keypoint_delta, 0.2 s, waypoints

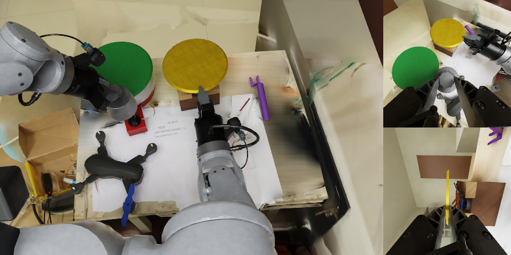R -31 756 465, -18 0 98, 1 100 0, 5. L -224 673 415, 37 88 29, 62 0 -78, 31. Camera 876, -6 90 43, 100 7 0

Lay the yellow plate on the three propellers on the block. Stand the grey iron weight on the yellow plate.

R500501500500505500500495500 L500500500481500524520500476
